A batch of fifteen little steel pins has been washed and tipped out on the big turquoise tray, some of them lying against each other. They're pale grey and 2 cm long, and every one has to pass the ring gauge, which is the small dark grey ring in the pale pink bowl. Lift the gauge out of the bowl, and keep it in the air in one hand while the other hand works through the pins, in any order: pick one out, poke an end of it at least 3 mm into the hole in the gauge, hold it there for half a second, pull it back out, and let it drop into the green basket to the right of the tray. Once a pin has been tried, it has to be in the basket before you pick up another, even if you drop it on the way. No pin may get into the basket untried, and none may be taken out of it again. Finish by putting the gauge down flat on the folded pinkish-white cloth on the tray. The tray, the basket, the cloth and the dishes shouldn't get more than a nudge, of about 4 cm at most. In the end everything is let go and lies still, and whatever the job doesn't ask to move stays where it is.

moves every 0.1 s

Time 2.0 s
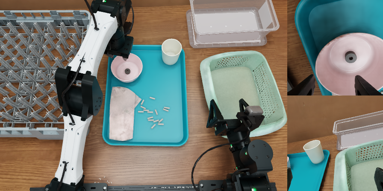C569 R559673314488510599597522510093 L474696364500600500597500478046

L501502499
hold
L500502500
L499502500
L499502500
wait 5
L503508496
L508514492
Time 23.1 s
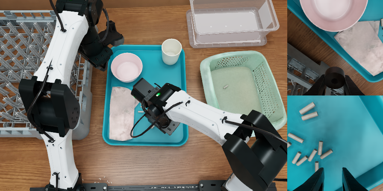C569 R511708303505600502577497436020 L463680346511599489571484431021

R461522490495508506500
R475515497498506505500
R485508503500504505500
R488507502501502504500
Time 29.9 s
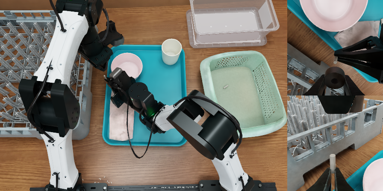C569 R463696343426522563565503576004 L463680346511599489571484431021

R503475517506506502496
R503477515505506502496
R503481510504504502496
R502484506503503502496
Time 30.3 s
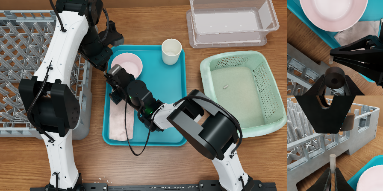C569 R463694345428520567568500573004 L463680346511599489571484431021

R502486504502501502496
R501488503
R500492502
R501497501
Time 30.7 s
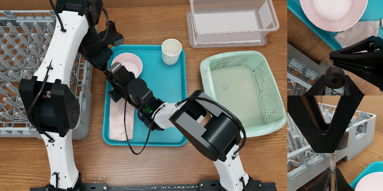C569 R463690346429517568569500572004 L463680346511599489571484431021

hold
hold
hold
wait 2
R502500499498500499496
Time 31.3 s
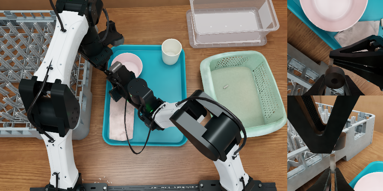C569 R464690346429518568569500572004 L463680346511599489571484431021

R505499499497501498496
R505495499497501498496
R504494498497501499496
R503495498
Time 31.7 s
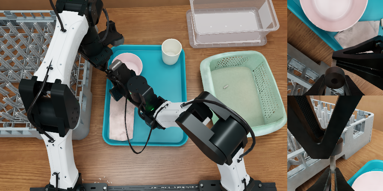C569 R465688346430522568569500572004 L463680346511599489571484431021

R502497499
R501497499499500501496
R501496499500500502496
R499494499
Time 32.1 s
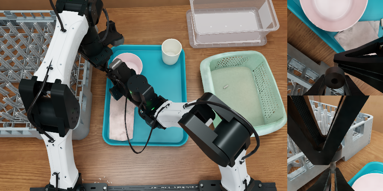C569 R465686346430521568569500572004 L463680346511599489571484431021

R498492498501500503496
R498493498
R498493498
R498493498
R498493498
R498493498
R498493498
R498494498
R499494499
R499494499
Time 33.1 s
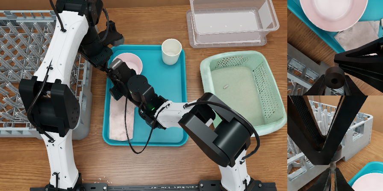C569 R465686346430521568570501572004 L463680346511599489571484431021

R499494500
R499494500
R499495500
R499495500
R499495500
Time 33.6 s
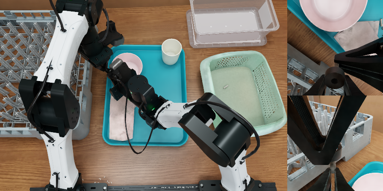C569 R465686346430520568570501572004 L463680346511599489571484431021

R499495500
R499495500
R499495500
R499496500
R499496500
R499496500
R499496500
R499496500
R499496500
R500496500
R499496500
R499497500
R500497500
R500497500
R499497500
R500497500
R500497500
R500498500
R499497500
R499498500
R500501500499500499496
R501505499498499497496
R501510499496499496496
R502514498495500495496
R503520498494500494496
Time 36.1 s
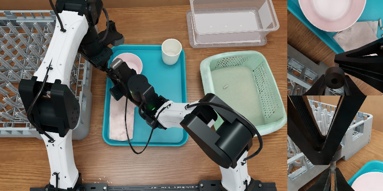C569 R466686346430522568570501572004 L463680346512599488571483432021

R504525498493500492496
R515535498494500493496
R525545499494500494496
R532553497494499494496
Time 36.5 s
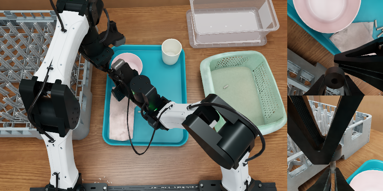C569 R468686345429520568569501572004 L465680345514598488570481431021

R536561498493499492496 L495502502
R528561498491500490496 L492502501
R519566494488500488496 L498501499
R513568490486499487496 L503500498
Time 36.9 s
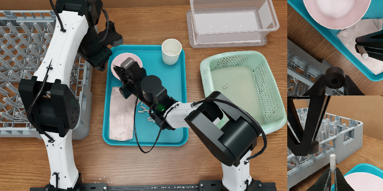C569 R473684347429514569570500572004 L461681346509599489571486431021

R512567491486499487496 L505499499499500497490
R512567491486499487496 L505499499499500497490
R513568491486500487496 L505499499499500497490
R511561494487500488496 L505499499499500497490
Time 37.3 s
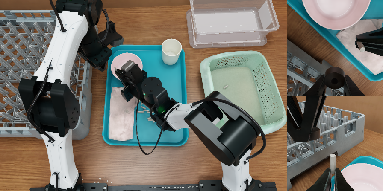C569 R474690345429520568569501572004 L462681346509599489571485431021

R509550496490500491496 L504499500
R506533498494500494496 L503499500
R503518498497500497496 L502498501
R500508499 L501497501
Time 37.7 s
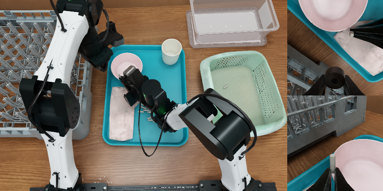C569 R476699345431529566569501572004 L463681346511599488571483432021

R500504499 L500497501
R500503500 L500497501
L500498501
L500498501
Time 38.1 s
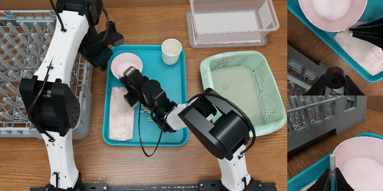C569 R476700344431530566569501572004 L463681346512599488571483432021

hold
hold
R489492502503500503496
R478485504506500506496
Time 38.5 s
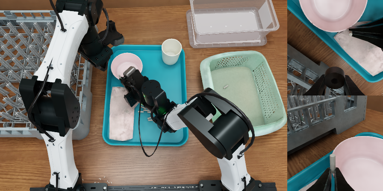C569 R476701345431529566569501572004 L463680346512599488571483432021

R470476507508501508496
R464467507509500509496
R472468507507502507496
R482473506505503505496
